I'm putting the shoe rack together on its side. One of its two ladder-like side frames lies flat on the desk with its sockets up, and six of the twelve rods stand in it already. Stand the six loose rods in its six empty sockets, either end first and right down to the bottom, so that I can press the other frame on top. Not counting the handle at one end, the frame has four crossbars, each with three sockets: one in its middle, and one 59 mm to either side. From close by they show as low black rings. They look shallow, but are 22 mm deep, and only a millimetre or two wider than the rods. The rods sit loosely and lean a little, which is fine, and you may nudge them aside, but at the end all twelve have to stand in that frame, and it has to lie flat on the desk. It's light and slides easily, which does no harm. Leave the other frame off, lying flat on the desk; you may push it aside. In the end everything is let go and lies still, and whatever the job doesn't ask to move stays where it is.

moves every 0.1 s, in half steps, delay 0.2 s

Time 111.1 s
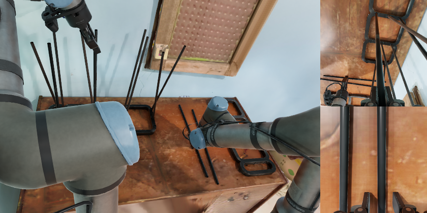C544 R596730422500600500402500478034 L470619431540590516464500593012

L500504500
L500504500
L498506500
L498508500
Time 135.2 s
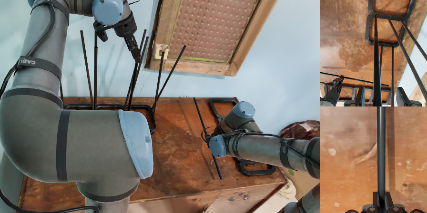C544 R609716417492598516403496477011 L506623438540591514468499595046

R499476508514494505490 L500480500
R500478506516494505490 L500480500
R497474508518492507490 L500478500
R497464510523490510490 L500466500
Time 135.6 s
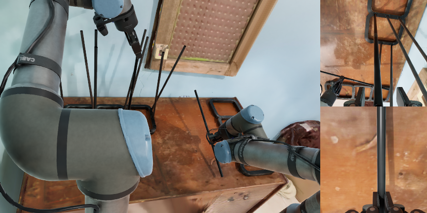C544 R609712418487596525404495472011 L506619438540590514468499595046

R499464510521490510490 L500466500
R500476506514494507490 L500478500
R500478506516494507490 L500480500
R497474508518492507490 L500478500
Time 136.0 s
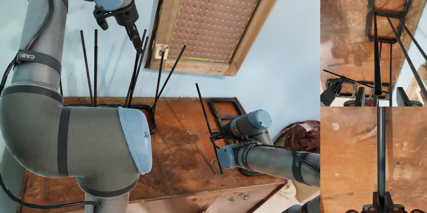C544 R609706420480591537407493465011 L506613438540590514468499595046

R499466510525488510490 L504468500
R499464512525488510490 L506468500
R499466512525488510490 L510468501
R497466512525488510490 L512470499
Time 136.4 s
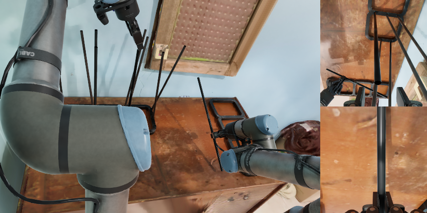C544 R608701421472584547409493458011 L506608438540590515468499595046

R497466510525488512490 L512470499
R497466510527488512490 L512470499
R499468510529486512490 L512468501
R499468510529486512490 L512470501
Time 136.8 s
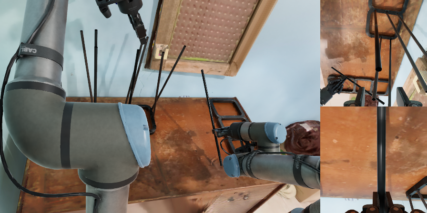C544 R608695423463573557413494451011 L508603438540590515468499595046

R499468510527486512490 L510468499
R497466510525488512490 L510470499
R497468512525488510490 L512468499
R497466512523490510490 L512470501
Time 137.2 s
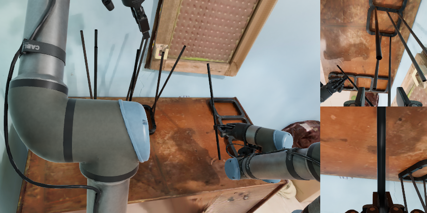C544 R607689425452559565418497442011 L509597438540590515468499595046

R499478508516494505490 L508480499
R502490504506498502490 L504492500
hold
hold
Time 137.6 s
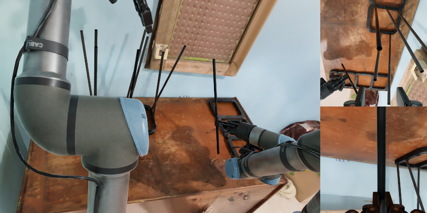C544 R607685426447550568421500438011 L511593438540590514468499595046

hold
hold
R491494507502498502490
R470484524508496507490
R437472543515492511490
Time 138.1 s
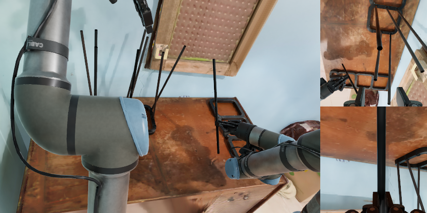C544 R607685427447550568421500438011 L511593438540590514468499595046

R403462559521488518490
R375456563524482522490
R357458558528478526490
R346464543528476528490
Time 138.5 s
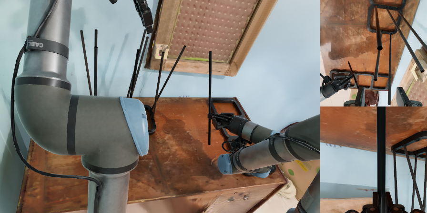C544 R592678436438536569426500433011 L511593438540590514468499595046

R348472525526476530490
R357480507522476530490
R378490493520478526490
R405498487515482519490
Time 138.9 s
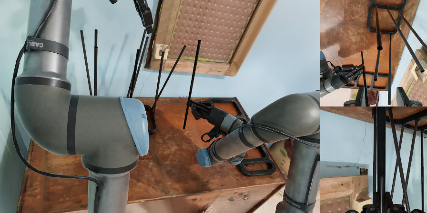C544 R564672442423512563437500423011 L511593438540590514468499595046

R441500488509488513490
R472500494504494506490
R492500497
hold
